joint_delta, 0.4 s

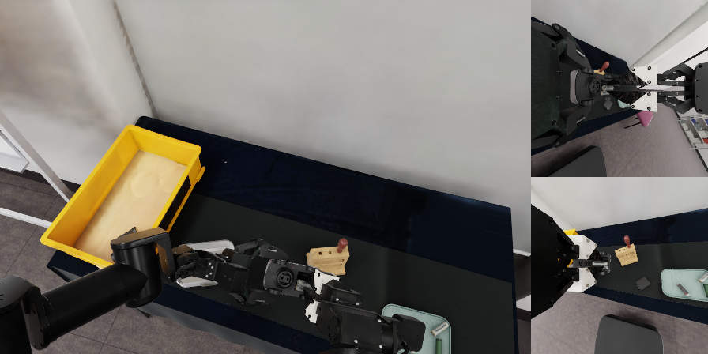R joints -16 -24 59 -116 -125 -56 -63, 448 3 203, 41 28 -87, -90 -4 -44, 13. L joints -28 38 -65 -65 4 -24 -26, 452 61 193, 30 -79 -53, -90 -5 -43, 76. Camera 179 20 1058, 51 17 -84, 31 -95 0

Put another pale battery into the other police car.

R499506500512495507509487 L500500500500500500500460
